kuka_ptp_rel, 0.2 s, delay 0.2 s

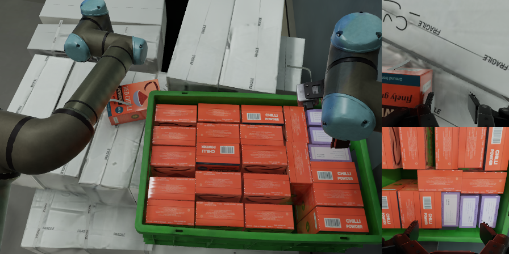R joints 86 -81 81 -92 -102 77, 570 -268 350, 4 -21 -98, 98 18 0, 87. L joints 88 -33 49 -99 -94 61, 802 397 36, -12 -6 -99, 87 47 -13, 51. Camera 113 -30 1061, 48 10 -87, 21 -98 0

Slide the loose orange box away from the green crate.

R: GRIP(87.6)
L: PTP_REL {A1 0.30, A2 -1.42, A3 2.82, A4 -1.75, A5 -0.17, A6 -1.85}
L: GRIP(50.4)
